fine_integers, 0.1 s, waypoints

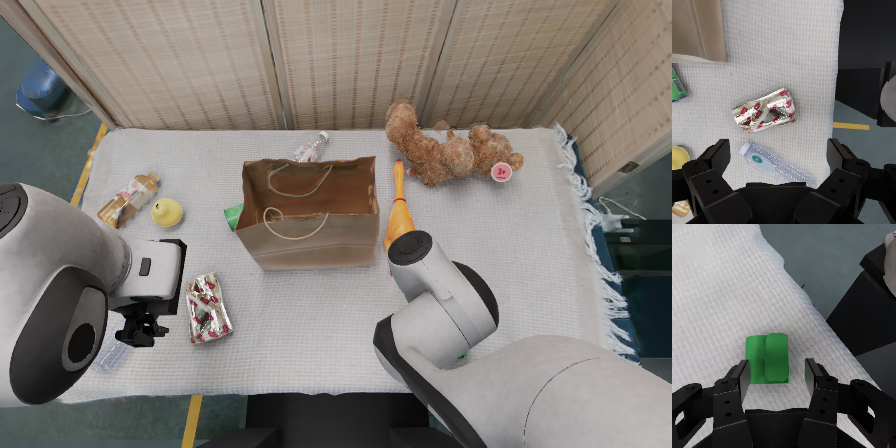R 299 -255 109, -28 -41 -87, -82 57 0, 48. L 332 258 315, 0 0 -100, -100 -1 0, 85. Camera 215 -15 892, 39 0 -92, -1 -100 0
29870,-25466,10896,12387,-23556,3247,4804,33172,25807,31473,22320,-22063,28,8495

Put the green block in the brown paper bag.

30395,-25186,9880,12264,-23596,3253,4800,33172,25807,31472,22320,-22063,28,8495
